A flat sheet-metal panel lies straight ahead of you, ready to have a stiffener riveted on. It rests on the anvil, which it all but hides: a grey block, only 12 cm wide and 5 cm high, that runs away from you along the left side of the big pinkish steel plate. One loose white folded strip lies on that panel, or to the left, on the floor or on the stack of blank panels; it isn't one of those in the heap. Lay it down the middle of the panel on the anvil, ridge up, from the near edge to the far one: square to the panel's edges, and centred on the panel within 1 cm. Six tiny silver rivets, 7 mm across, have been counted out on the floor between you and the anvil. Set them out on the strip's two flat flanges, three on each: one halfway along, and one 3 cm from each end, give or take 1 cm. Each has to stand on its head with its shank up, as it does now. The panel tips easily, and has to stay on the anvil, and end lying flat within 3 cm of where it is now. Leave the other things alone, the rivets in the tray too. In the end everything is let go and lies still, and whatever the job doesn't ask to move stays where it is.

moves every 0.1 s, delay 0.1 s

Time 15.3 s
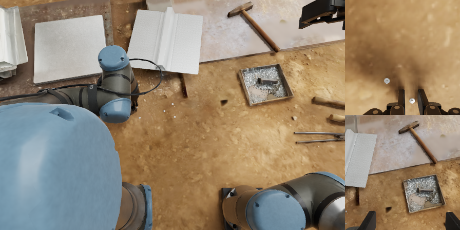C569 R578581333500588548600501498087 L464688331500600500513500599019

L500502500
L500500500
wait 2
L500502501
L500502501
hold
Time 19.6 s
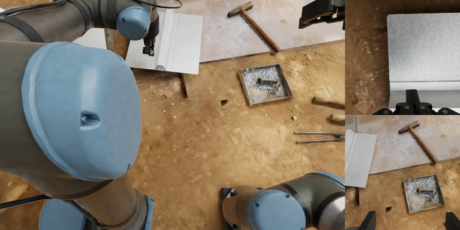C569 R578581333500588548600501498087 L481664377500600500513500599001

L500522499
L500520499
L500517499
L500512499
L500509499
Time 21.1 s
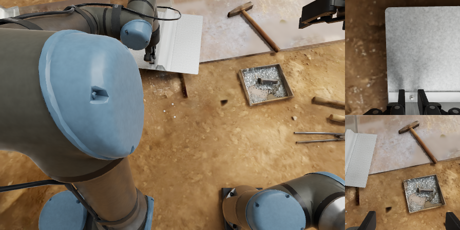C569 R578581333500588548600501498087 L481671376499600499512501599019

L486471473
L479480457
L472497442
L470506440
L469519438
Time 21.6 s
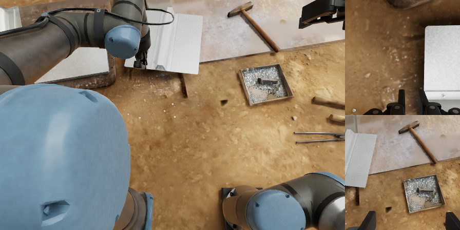C569 R578581333500588548600501498087 L474663359500600499512501599019

L470522440
L473525444
L475523449
L479520458
L481517464
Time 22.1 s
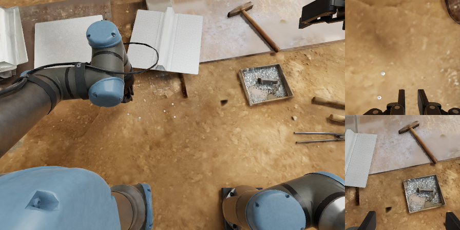C569 R578581333500588548600501498087 L461673333500600499512501599019

L487512475
L490509481
L495504492
L497501496
hold
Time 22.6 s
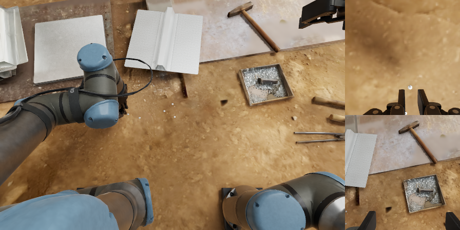C569 R578581333500588548600501498087 L456678324500600499512501599019

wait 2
L499506500
L499512500
L499518500
L499519500
L499517500
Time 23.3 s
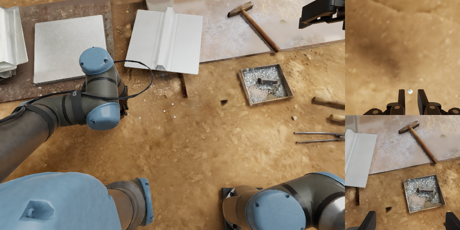C569 R578581333500588548600501498087 L456682324500600500512500599019

L499514500
L499509500
L500507500
L500504500
L500502500
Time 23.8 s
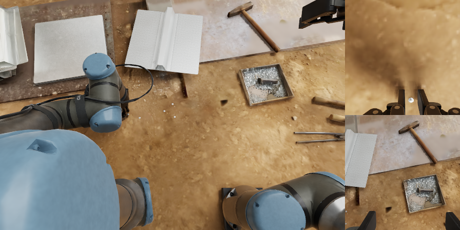C569 R578581333500588548600501498087 L456687324500600500512500599019

hold
hold
hold
L500500500500500500481
L500500500500500500481
L500500500500500500481
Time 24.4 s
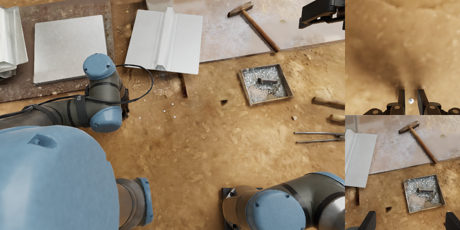C569 R578581333500588548600501498087 L456687324500600500512500599012

hold
L500494500
L501488501
L503477511
L506472521
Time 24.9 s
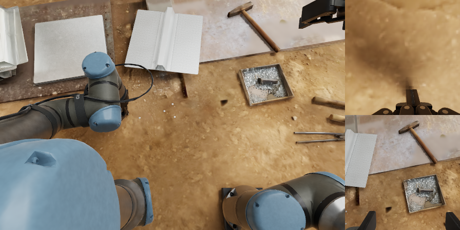C569 R578581333500588548600501498087 L456685324500600499512501599001

L511465536
L515463544
L519463555
L520465559
L522471564
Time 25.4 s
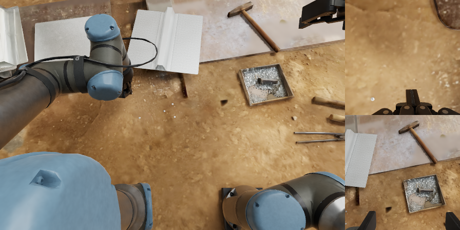C569 R578581333500588548600501498087 L462670342499600499512501599001

L523477566
L524487568
L524493569
L524498569
L524500569
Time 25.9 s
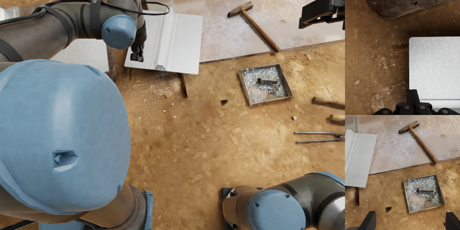C569 R578581333500588548600501498087 L473662372499600500512501599001

L522502565
L521502561
L518501551
L516501543
L511501530
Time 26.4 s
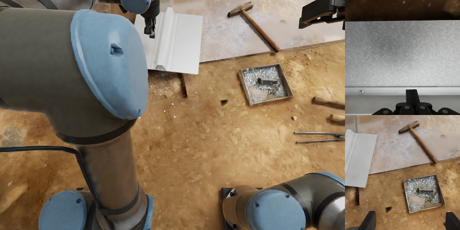C569 R578581333500588548600501498087 L482662399499600500512501599001

L508501523
L504500512
L503500505
hold
hold
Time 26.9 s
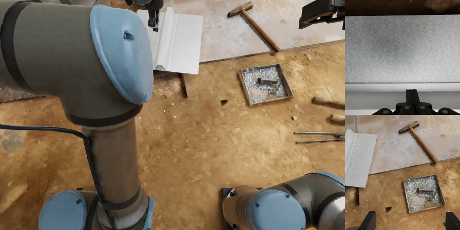C569 R578581333500588548600501498087 L485662407499600499512501599001

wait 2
L501507500
L500514501
L500521500
L500522500
L500520499
L500517500
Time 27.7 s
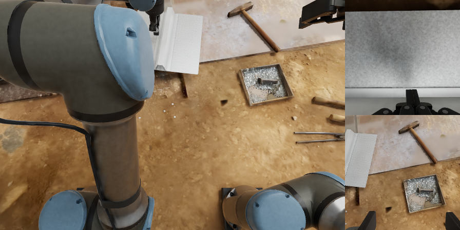C569 R578581333500588548600501498087 L485669407500600500512500599001

L500512500
L500509500
L500505499
L500503499
hold
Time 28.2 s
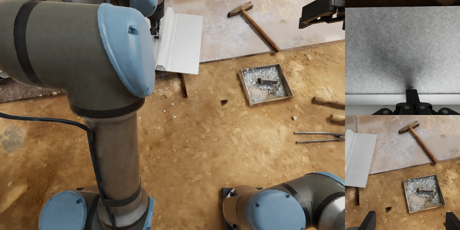C569 R578581333500588548600501498087 L485673407500600500512500599001

hold
L500501500500500500518
L500501500500500500518
L500495500500500500518
L500488500500500500506
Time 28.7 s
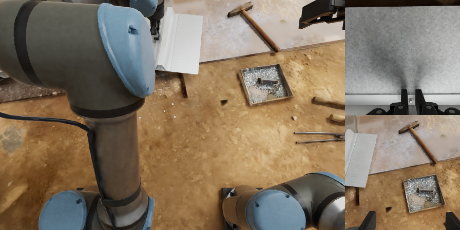C569 R578581333500588548600501498087 L485673407500600500512500599016

L498476492
L497467486
L493471464
L489479449
L486489434
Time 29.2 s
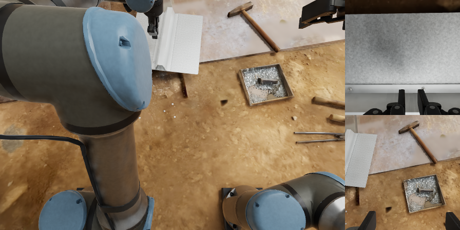C569 R578581333500588548600501498087 L484664398499600499512501599019

L486493432
L486498429
L486499429
L485505429
L486509430
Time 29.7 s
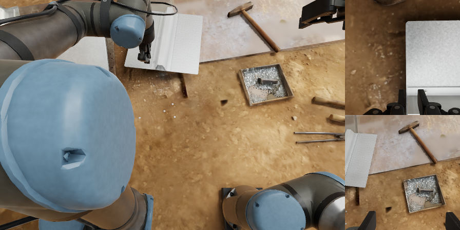C569 R578581333500588548600501498087 L477662366500600499512501599019

L486517431
L486520432
L487524438
L488523443
L490521453
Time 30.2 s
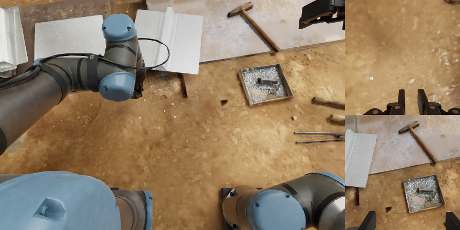C569 R578581333500588548600501498087 L471671336500600499512501599019

L491517459
L494512472
L495508479
L497504491
L498501496
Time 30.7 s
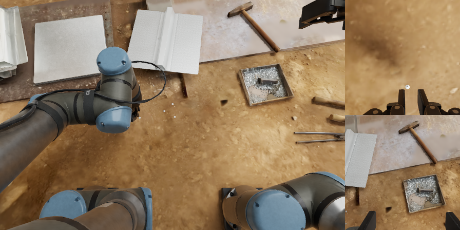C569 R578581333500588548600501498087 L468678320500600499512501599019

hold
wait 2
L499506500
L499512500
L499518500
L499518500
